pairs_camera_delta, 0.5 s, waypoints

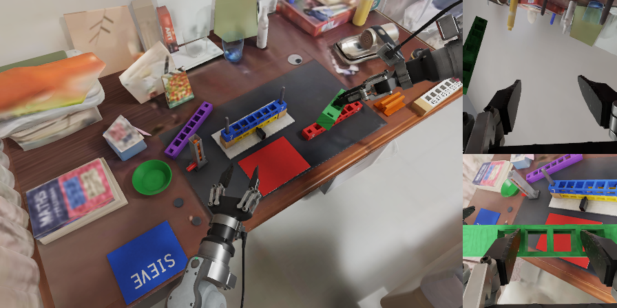R 254 -127 698, -77 27 58, 47 -38 80, 62. L 28 31 665, 30 -82 50, -90 -6 43, 56. Camera 814, -1 -52 -86

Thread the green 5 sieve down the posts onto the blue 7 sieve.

R: position x=-30 y=+30 z=-11 rotation rx=+0.6 ry=-2.9 rz=-6.0 grip=-41 | L: position x=+47 y=-15 z=-12 rotation rx=+6.9 ry=-4.0 rz=+7.7 grip=-1
